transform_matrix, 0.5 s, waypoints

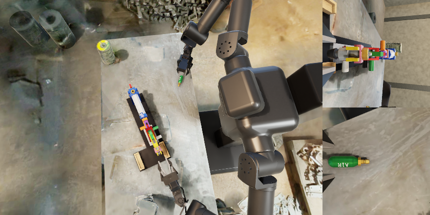R 149 -384 76, 11 23 -97, 90 -43 -1, 38. L 347 161 106, 28 -94 -19, -96 -29 0, 37. Camera 364 209 1220, -4 -31 -95, -99 12 0
right matrix: 0.419 0.902 0.106 0.149 0.871 -0.432 0.233 -0.384 0.256 -0.005 -0.967 0.076; gripper: 0.038
left matrix: 0.055 -0.957 0.285 0.347 -0.185 -0.290 -0.939 0.161 0.981 -0.001 -0.193 0.106; gripper: 0.037

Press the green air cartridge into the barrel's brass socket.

right matrix: 0.417 0.902 0.114 0.157 0.871 -0.432 0.234 -0.369 0.260 0.001 -0.966 0.017
left matrix: 0.056 -0.957 0.285 0.347 -0.186 -0.291 -0.938 0.161 0.981 -0.001 -0.194 0.106; gripper: 0.038
